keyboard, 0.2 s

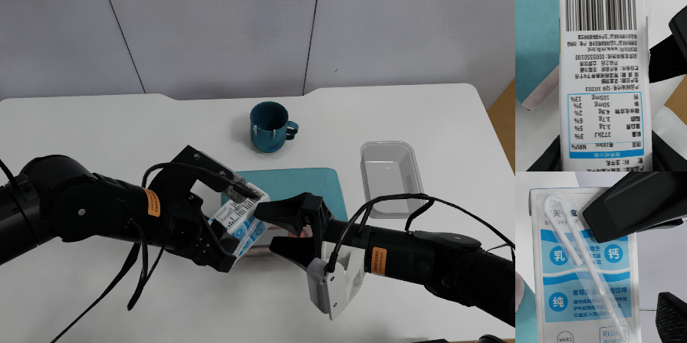R 20 483 182, -90 31 31, -25 -94 22, 80. L -52 481 173, 52 85 13, 69 -32 -65, 38. Camera 720, 0 87 49, 100 0 0

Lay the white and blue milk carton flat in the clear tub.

R> a5 f5 w2 x1 L> x11
